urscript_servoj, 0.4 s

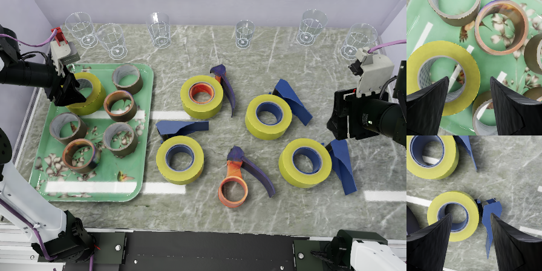R joints -3 63 55 -42 -12 -13, 281 -291 185, 64 18 -75, 27 -96 0, 50. L joints 22 113 87 -57 45 78, 398 370 103, 36 -61 -70, -85 -52 2, 55. Camera -1 2 731, 40 3 -92, 3 -100 -2
servoj([-0.0523, 1.1003, 0.9666, -0.7373, -0.2074, -0.2326]) # right
rq_move(106) # right
servoj([0.3826, 1.9780, 1.5255, -0.9910, 0.7930, 1.3590]) # left
rq_move(94) # left

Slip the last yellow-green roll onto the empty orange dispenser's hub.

rq_move(107) # right
servoj([0.3753, 2.0072, 1.3900, -0.8013, 0.7938, 1.3442]) # left
rq_move(95) # left
